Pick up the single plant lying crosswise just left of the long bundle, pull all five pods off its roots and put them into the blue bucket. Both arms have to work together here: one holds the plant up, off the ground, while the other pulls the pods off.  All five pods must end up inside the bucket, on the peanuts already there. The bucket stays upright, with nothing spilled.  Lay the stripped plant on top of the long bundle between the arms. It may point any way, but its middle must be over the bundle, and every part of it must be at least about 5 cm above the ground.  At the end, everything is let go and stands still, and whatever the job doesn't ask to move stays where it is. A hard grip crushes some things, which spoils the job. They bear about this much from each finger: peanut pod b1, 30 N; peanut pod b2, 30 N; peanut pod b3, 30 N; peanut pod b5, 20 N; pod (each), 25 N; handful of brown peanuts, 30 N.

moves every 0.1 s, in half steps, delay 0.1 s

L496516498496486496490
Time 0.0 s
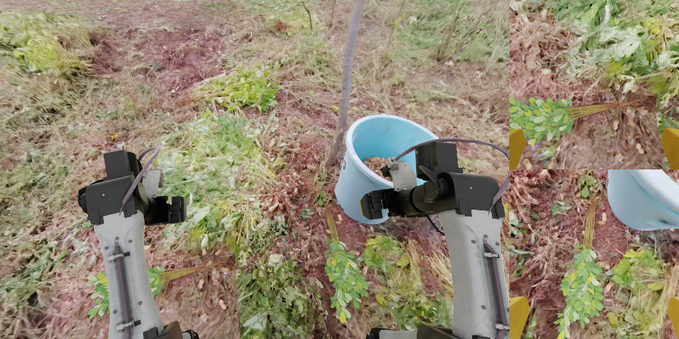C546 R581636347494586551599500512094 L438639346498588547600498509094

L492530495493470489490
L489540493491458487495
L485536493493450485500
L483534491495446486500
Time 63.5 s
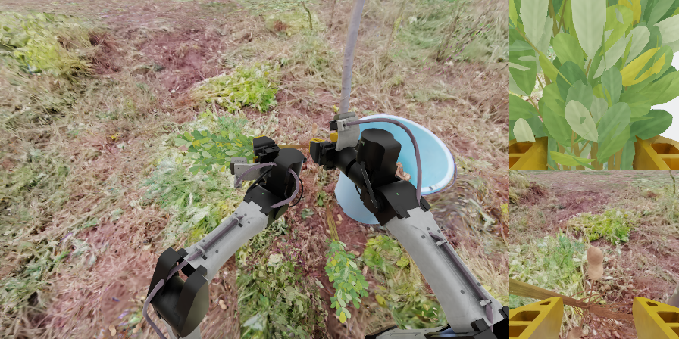C546 R541609384468519593594497533046 L500622391463507592501400508048

R486474523508498497500
R486466523510498499500
R489472517510498499500
R491474513510498499500
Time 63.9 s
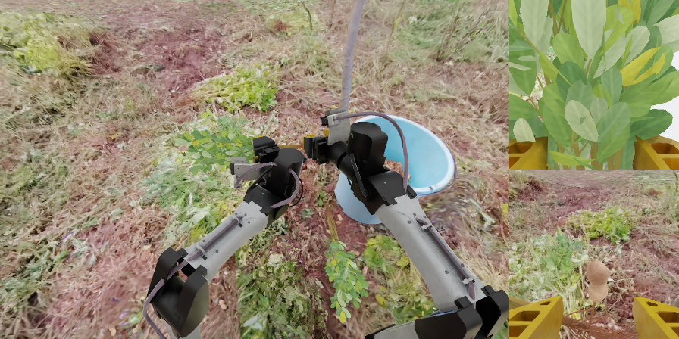C546 R540609390468519593594496533046 L500622391463507592501400508048

R493474509508496499500
R493472507508496499500
R493472507508496501500
R491474507508496501500
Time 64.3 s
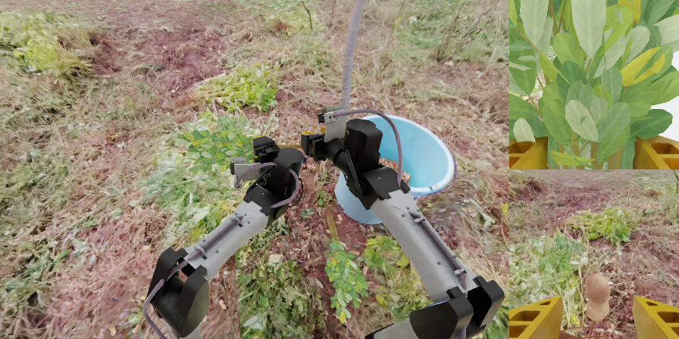C546 R539610393468519593594496533046 L500622391463507592501400508048

R491474509508496501500
R494472504508496501500
R496472498508496501500
R496468494508496501500
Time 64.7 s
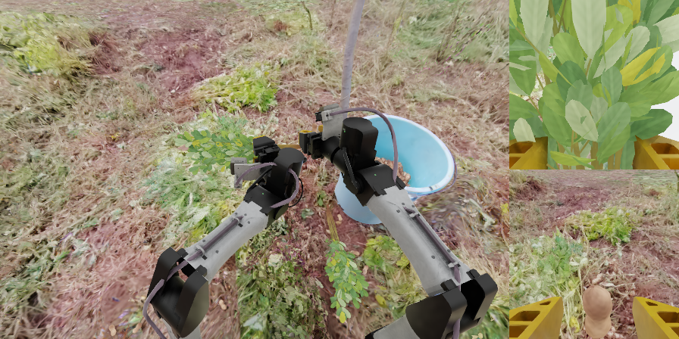C546 R538611395468519593594496533046 L500622391463507592501400508048

R497468492508496501500
R497468492508496501500
R497474492508496501500
R496478494506498498500
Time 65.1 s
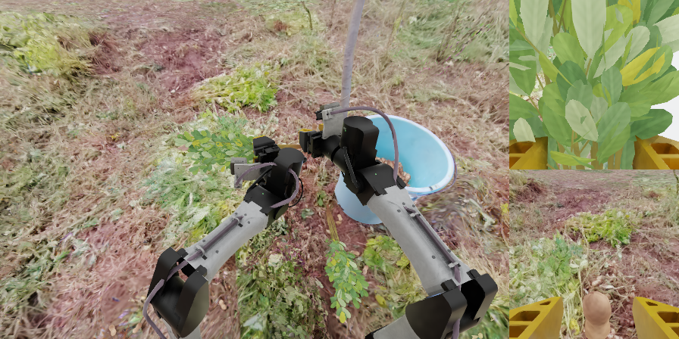C546 R538609395468517593594496533046 L500622391463507592501400508047

R496484494
R498488494
R500496496
R500498496
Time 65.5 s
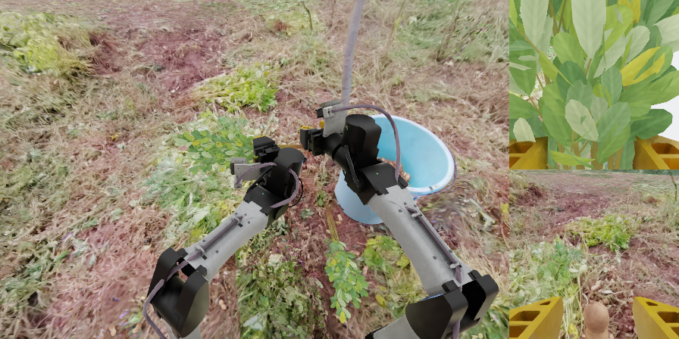C546 R538607395468516593594494533046 L500622391463507592501400508047

R500498496
R500498496
R500498496
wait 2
R500498496
R500496498
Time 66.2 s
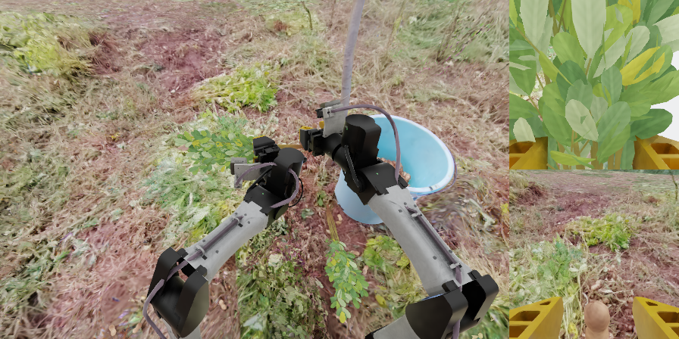C546 R538607395468516593594494533046 L500622391463507592501400508047

R500496496
R500496498502500502495
R500496498502500502495
R500498498502500502494
R500500500500500500494
R500502502500500500494
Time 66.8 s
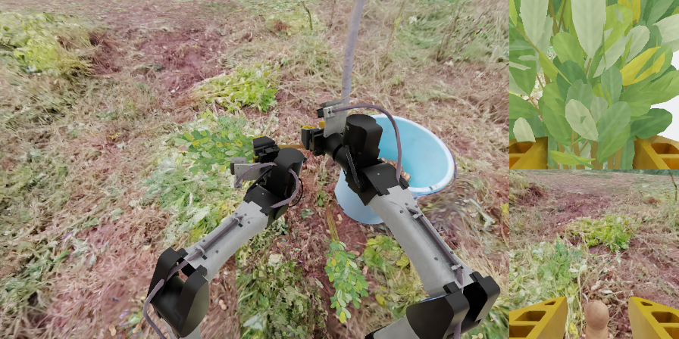C546 R538606394468515593594494533038 L500622391463507592501400508047

R498504502500500500494
R498504502500500500494
R500504502500500500494
R500506502498500500494
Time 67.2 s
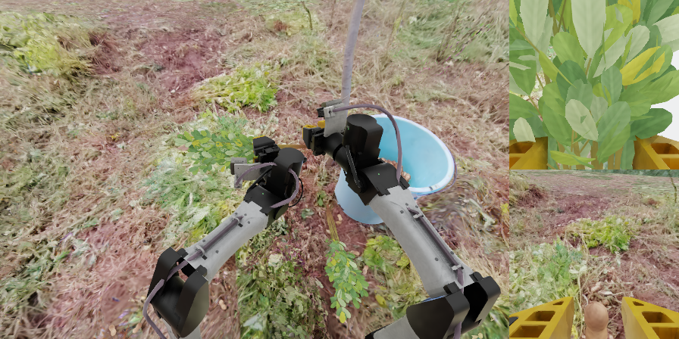C546 R538606394468515594594494533029 L500622391463507592501400508047

R500508502498500500494
R500508502498500500494
R498506502498500500494
R498508502498500500494
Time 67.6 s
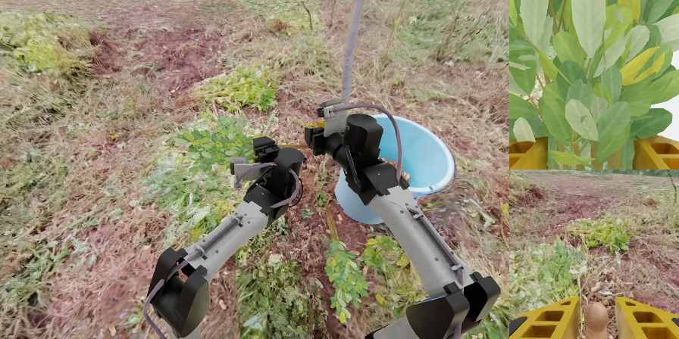C546 R538606394468515594594494533020 L500622391463507592501400508047

R500506502498500500494
R500506502498500500494
R498506502498500500495
R500506502
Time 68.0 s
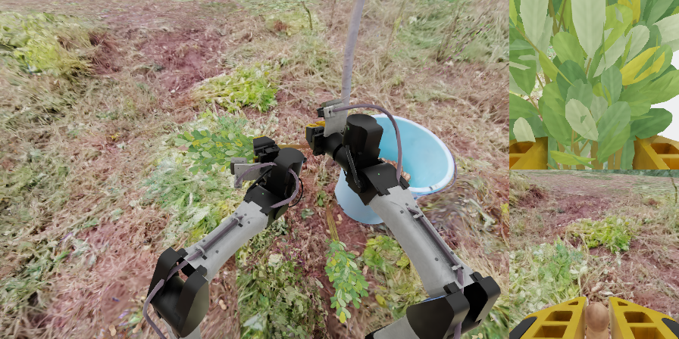C546 R538606394468515593594494534013 L500622391463507593501400508047

R500506502
R500506502
R498500502
R496494502
R496486504
R494476504
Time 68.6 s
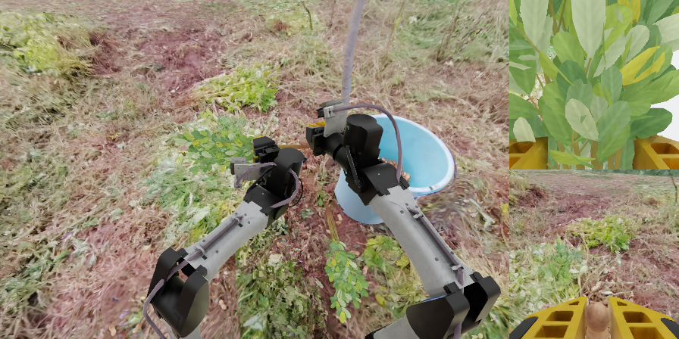C546 R538606394468516593594494533013 L500622391463507593501400508047

R494468505
R492460505
R494456505506498502500
R494452505508500503500
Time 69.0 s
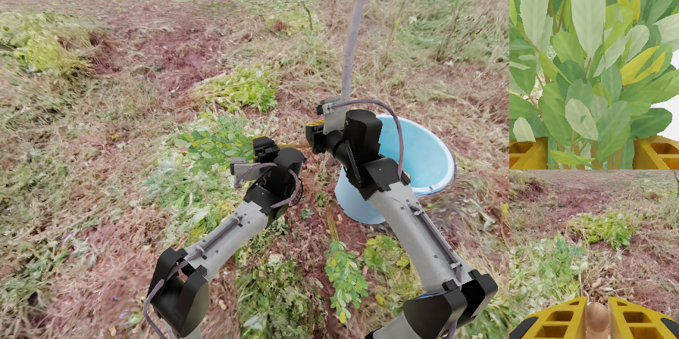C546 R537605394468519593594494534013 L499622391462507592499400507047

R522448500506506504500
R550450496502512504500
R577462496498516504500
R596464502498522504500
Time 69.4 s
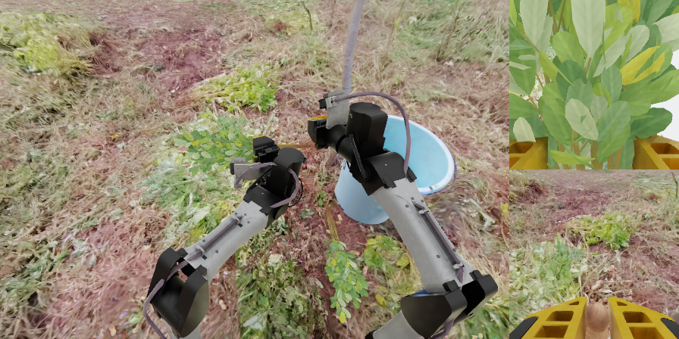C546 R542600394471520593595495531013 L499622391462507592500400508047

R600466500498522504500
R596472504500520506500
R594484510500520506500
R589498513498520506500
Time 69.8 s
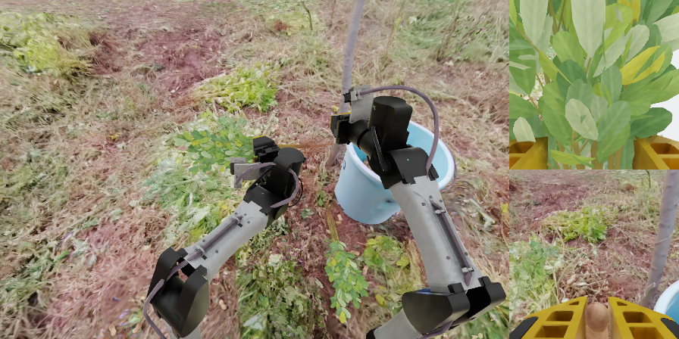C546 R558600395483523596598497518013 L499622391462507592501400508047

R559496509500512504500
R557506513498512504500
R565520519496514504500
R580532527494518504500
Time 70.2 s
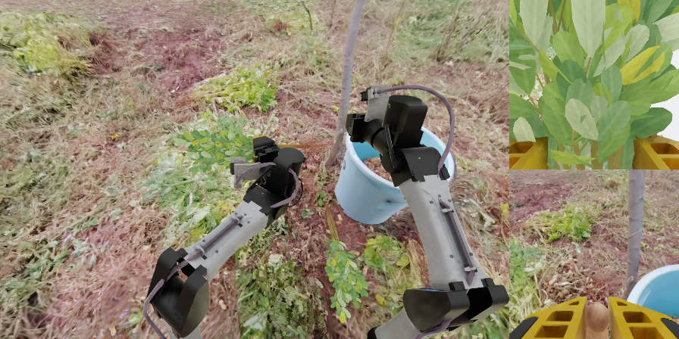C546 R568600396490524597599499510013 L499622391462507592501400508047

R560534527492514501500
R558542531490512503500
R564548533490514503500
R581550535490518503500
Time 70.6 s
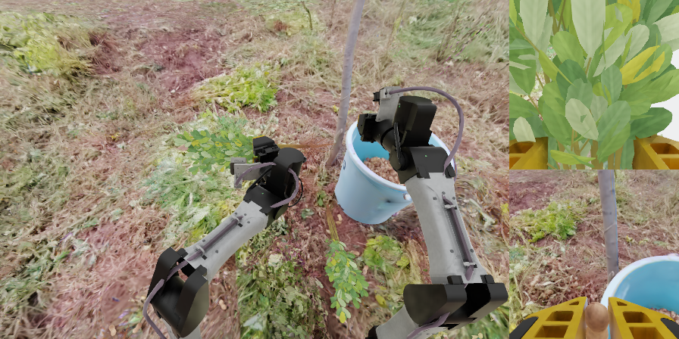C546 R578604399498527596600500502013 L499622391462507592501400508047

R562542529492514503500
R562544529492514503500
R568546532492514503500
R581552535492518503500
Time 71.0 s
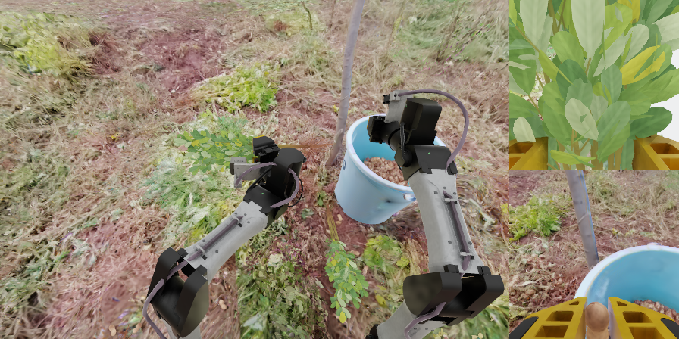C546 R588608402505530595600501494013 L499622391462507592501400508047

R564546529492514503500
R560550527492514503500
R564554525492518503500
R580564527490522503500
